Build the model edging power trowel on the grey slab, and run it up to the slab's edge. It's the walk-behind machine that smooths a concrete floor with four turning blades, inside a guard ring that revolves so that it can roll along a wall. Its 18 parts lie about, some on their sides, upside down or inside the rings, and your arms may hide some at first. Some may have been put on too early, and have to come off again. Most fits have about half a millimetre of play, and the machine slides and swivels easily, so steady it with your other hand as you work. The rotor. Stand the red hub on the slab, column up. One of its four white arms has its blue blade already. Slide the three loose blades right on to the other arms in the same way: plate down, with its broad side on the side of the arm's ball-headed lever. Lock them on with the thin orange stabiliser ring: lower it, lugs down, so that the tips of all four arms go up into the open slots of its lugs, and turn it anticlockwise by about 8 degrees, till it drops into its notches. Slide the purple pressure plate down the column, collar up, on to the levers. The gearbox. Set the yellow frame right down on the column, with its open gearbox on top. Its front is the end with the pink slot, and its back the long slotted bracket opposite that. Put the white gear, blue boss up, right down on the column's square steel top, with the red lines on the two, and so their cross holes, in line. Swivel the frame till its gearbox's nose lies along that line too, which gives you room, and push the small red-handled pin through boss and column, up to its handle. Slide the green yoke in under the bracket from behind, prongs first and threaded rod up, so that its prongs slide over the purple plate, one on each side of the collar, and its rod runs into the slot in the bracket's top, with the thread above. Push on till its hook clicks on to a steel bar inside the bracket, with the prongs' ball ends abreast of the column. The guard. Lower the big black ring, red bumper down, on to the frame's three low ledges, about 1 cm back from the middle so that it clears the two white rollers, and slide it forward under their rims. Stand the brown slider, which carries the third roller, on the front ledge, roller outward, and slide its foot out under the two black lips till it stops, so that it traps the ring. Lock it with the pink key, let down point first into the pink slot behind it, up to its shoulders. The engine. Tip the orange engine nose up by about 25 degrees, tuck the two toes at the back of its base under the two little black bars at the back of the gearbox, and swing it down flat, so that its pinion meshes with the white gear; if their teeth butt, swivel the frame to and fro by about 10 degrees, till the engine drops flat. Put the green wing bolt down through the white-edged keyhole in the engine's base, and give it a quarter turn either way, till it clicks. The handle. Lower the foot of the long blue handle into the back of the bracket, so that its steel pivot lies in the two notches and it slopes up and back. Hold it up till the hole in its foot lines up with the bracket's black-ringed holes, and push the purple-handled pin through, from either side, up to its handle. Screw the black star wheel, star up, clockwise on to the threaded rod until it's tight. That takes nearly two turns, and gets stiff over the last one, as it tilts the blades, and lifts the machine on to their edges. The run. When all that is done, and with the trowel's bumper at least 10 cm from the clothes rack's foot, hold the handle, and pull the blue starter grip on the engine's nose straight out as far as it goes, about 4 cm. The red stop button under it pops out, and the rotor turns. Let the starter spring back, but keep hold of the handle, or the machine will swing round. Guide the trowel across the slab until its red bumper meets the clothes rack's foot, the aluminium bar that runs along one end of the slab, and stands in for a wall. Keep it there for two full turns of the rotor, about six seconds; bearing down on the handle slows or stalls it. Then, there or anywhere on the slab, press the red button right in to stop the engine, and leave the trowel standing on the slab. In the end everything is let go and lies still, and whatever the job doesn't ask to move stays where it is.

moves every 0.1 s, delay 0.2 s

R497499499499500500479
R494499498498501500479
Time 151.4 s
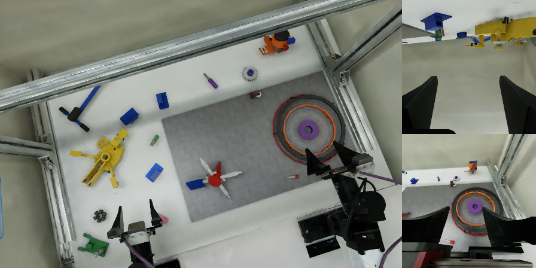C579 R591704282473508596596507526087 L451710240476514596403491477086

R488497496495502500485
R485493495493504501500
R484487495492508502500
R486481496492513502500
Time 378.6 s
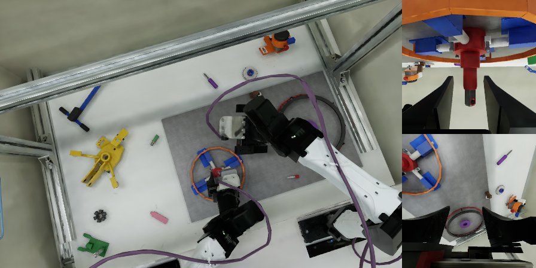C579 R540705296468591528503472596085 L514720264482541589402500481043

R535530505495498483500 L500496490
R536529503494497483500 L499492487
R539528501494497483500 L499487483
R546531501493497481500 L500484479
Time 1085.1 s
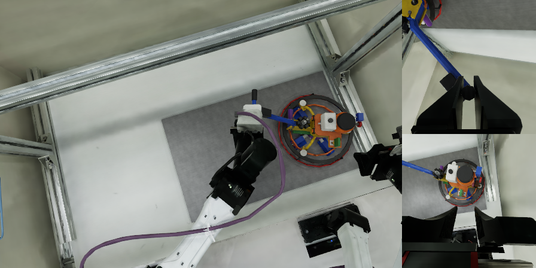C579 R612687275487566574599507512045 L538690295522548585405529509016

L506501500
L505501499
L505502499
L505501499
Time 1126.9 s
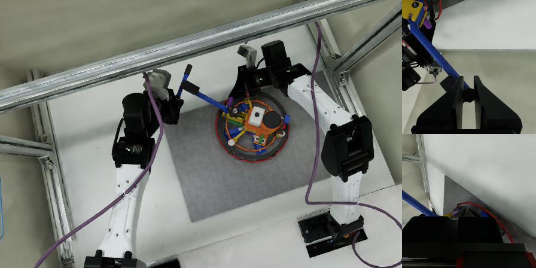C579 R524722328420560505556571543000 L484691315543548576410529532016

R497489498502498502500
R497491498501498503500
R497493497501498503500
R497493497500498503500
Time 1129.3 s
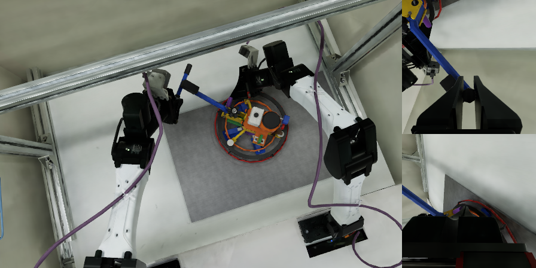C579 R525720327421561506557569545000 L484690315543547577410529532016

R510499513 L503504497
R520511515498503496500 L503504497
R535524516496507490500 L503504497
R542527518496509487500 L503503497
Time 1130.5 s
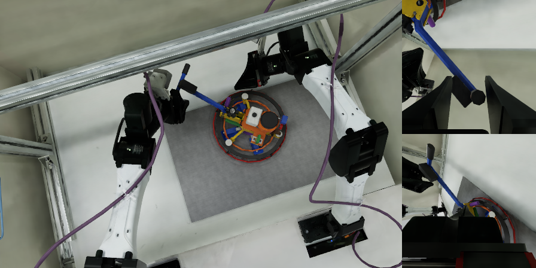C579 R527701328412548500542576549000 L485691315543548576410530532047

R525540518500509486500 L481477475
R521539516500509487500 L479470472
R516536512499507488500 L483476478
R510533507498505489500 L487481479
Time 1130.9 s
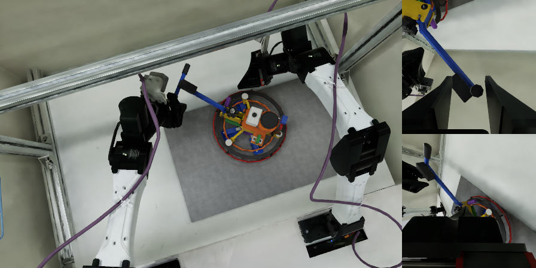C579 R530702330414550502545575549000 L482687311543548576410531531047

R505525506499504492500 L490489482
R503516504500503494500 L490492483497501501500
R501506502501502496500 L490489485
R499499502 L491488488
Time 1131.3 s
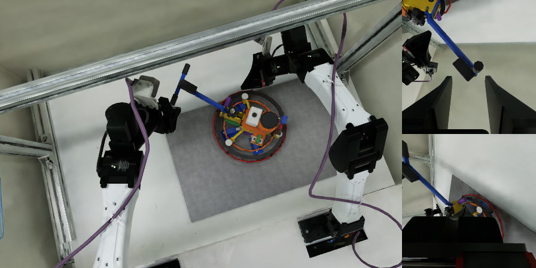C579 R533710332418557504552572545000 L479680306543547577410531531047

R498497501 L492484490
R498495501 L492483492503501502500
R498495501 L492481493503501502500
R498495501 L491479494504501502500
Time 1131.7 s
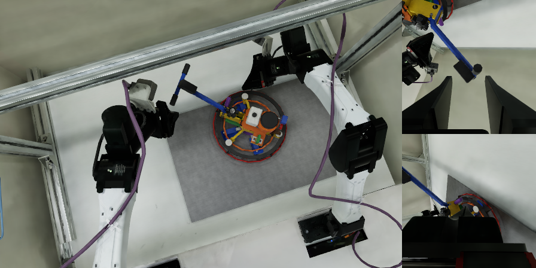C579 R534712332420560506556570544000 L478680303543550575410532529047

R498495501 L492478494504501501500
R498495501 L492480495504501501500
R498495501 L493483496504501501500
R498495501 L494486498504501501500
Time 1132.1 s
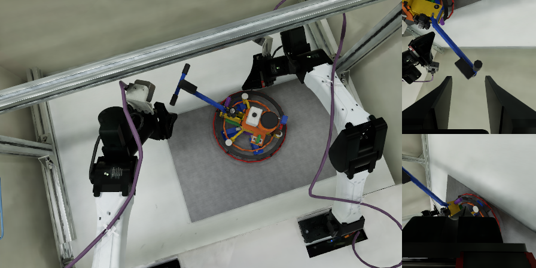C579 R535712332420560506556570544000 L477677301542550575410532530047

R498495501 L494488498504501501500
R498495501 L494488499503501501500
R499495501 L494488499503501501500
R499495501 L495489499503501501500
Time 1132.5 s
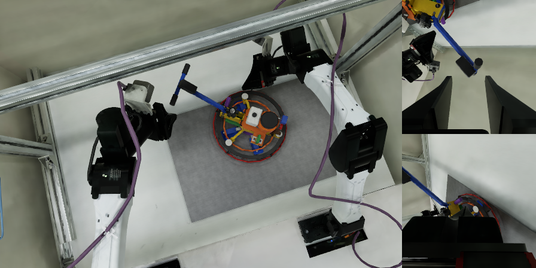C579 R534712332420560506556570544000 L477676301543550575410532530047

R499496500 L498492499503501501500
R499497500 L500496499
R499498499
R499498499 L500502501
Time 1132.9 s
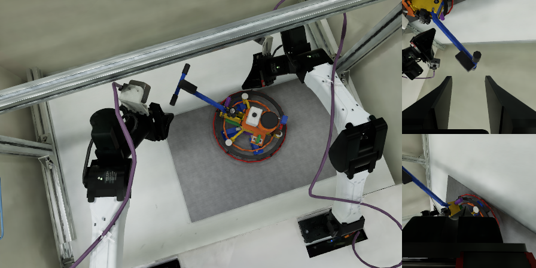C579 R534711333420560506556570545000 L476673300543548577410530531047

L500503501
L500503501
L500503501
L500503501
L500503501
L500503501
L500503501
L500503501
L500503501
L500503501
L500502501
L500503501
L500502501
L500502501
L500502501
L500502501
L500502501
L500502501
L500503501
L500503500
L500503500
L500503500
L500503500
L500503500
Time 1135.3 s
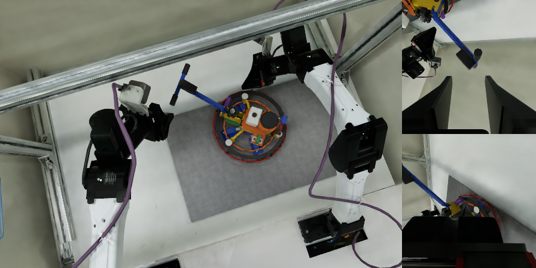C579 R534711333420559506555570545000 L476673301543547577410529532047

L500503500
hold
hold
hold
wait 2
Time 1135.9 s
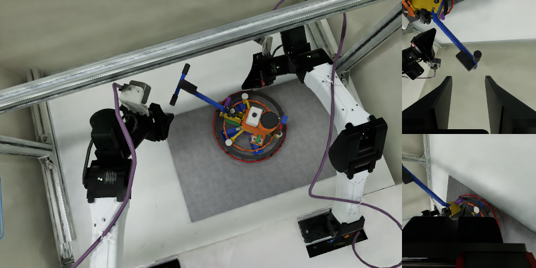C579 R534711333420559506555570545000 L476673300543548577410530532047

hold
hold
hold
hold
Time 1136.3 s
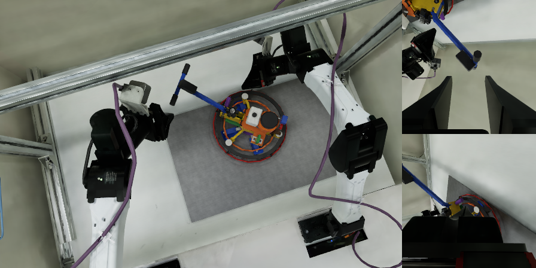C579 R534711333420559506555570545000 L476673300543548577410530532047

hold
hold
hold
hold
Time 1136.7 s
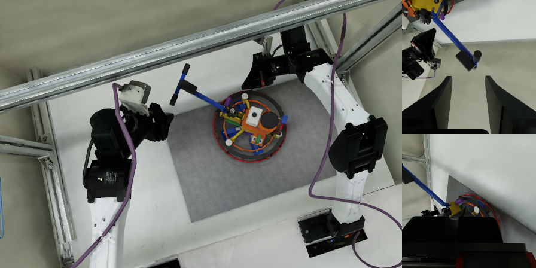C579 R534711333420559506555570545000 L476673300543548577410530532047

hold
hold
hold
hold
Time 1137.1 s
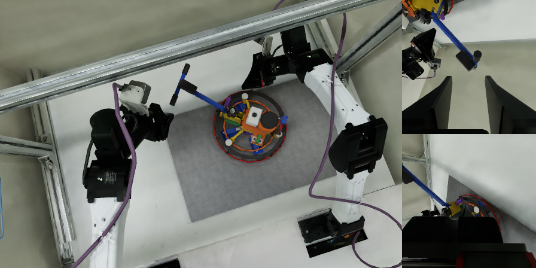C579 R534711333420559506555570545000 L476673300543548577410530532047

done
